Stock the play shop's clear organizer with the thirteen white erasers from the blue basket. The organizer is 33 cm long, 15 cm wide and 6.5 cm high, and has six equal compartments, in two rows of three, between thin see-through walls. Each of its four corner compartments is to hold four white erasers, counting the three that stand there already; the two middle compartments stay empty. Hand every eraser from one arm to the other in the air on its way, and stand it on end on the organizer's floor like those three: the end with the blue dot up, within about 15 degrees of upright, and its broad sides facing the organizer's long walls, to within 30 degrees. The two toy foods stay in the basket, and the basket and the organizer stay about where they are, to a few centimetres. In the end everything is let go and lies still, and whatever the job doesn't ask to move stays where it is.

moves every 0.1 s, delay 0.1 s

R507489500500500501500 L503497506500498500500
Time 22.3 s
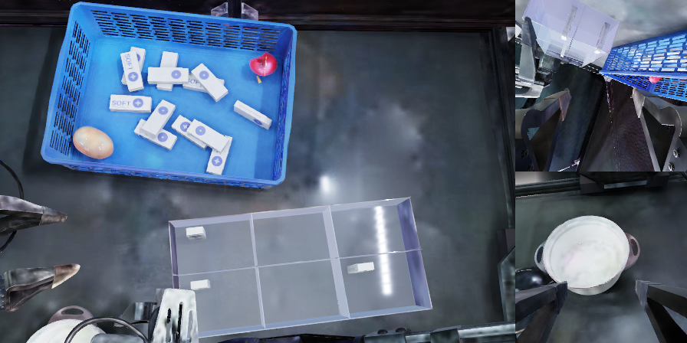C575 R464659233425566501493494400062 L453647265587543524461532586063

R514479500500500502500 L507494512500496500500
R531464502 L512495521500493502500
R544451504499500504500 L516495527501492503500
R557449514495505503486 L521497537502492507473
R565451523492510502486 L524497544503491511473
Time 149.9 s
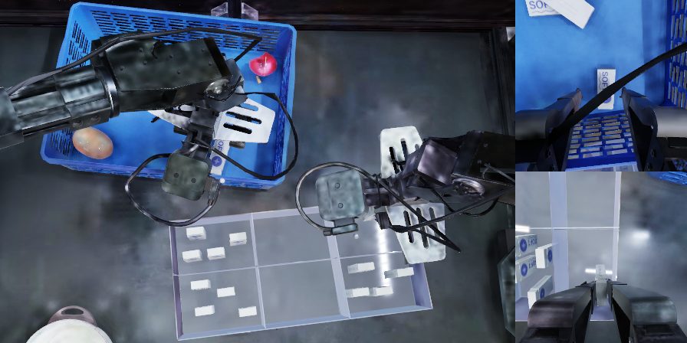C575 R546661277488599500513501401008 L494671303499600499597500474039

R499520499 L501526499
R499513500 L500520502
R499508500 L499512503
R500507500 L499509502
R501505499 L499505502
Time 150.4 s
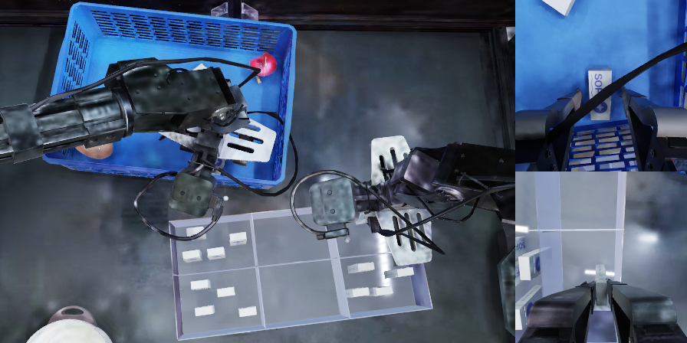C575 R545667277487599500513501401008 L494680302499600499596500474039

R501504499 L499503502
R501503499 L499501502
L499500502
L500500502
L500500503
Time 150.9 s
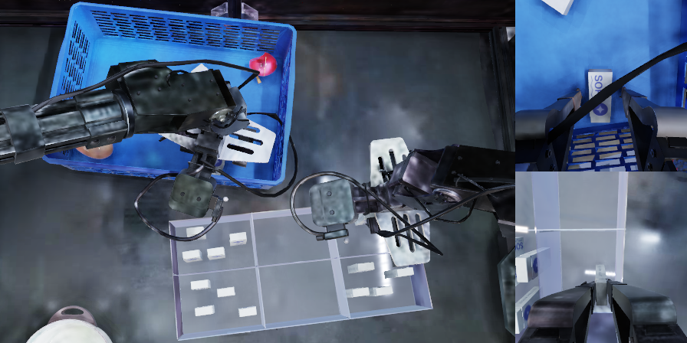C575 R545668277487599499513501401008 L494680302500600499597500474039

L500500503
hold
hold
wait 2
R500499500499501500514 L501499499500500500460
R500499500500501500511 L501499500500500500460
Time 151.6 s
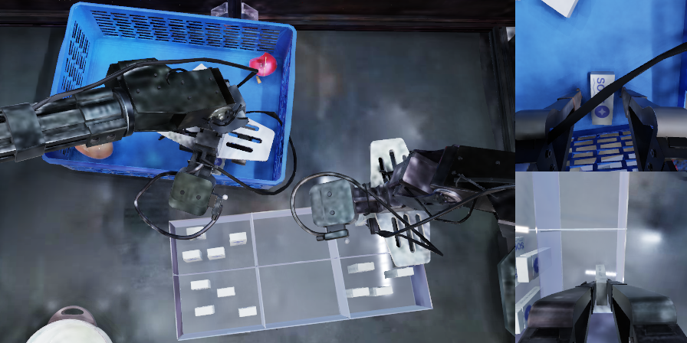C575 R545668276487599499513501401009 L493680303499600499597500475026

R500499500500500500508 L501499499500500500474
R500499501 L500499500500500500480
L500499500501500500481
L501499500501500499481
R497490502501500501500 L504487501501500498490
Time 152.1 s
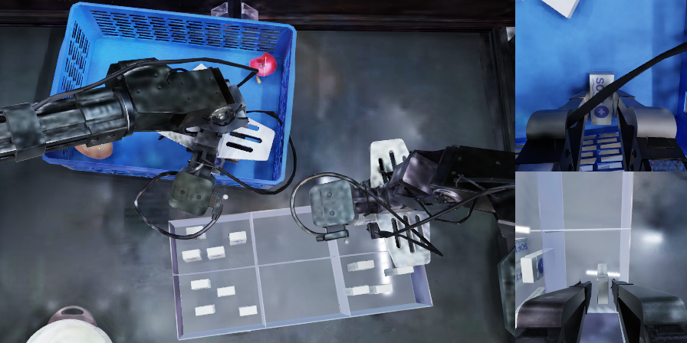C575 R545668276487599499513500401017 L493680303499600499597501475019

R494481503501500503500 L506474502501501497490
R494466505501501503500 L505456504501498496490
R496455506501502503500 L502443506500495496490
R498452511497513503500 L506441507494478492490
R498452515492524504500 L509445507487462489490
